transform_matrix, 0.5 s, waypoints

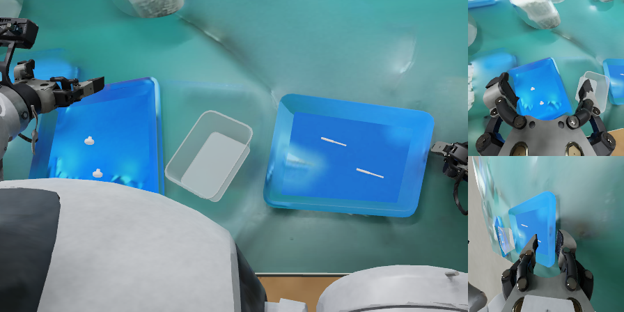R 381 -397 66, 63 45 -64, -19 -70 -68, 36. L 451 238 240, 79 -14 -60, -16 -99 2, 121. Camera -3 -192 858, 43 19 -88, 7 -98 -17
right matrix: 0.756 -0.190 0.626 0.381 -0.550 -0.704 0.450 -0.397 0.355 -0.685 -0.636 0.066; gripper: 0.036
left matrix: 0.598 -0.157 0.786 0.451 -0.077 -0.987 -0.138 0.238 0.798 0.022 -0.602 0.240; gripper: 0.121

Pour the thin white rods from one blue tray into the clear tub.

right matrix: 0.772 -0.189 0.607 0.387 -0.537 -0.705 0.463 -0.399 0.340 -0.683 -0.646 0.061; gripper: 0.040
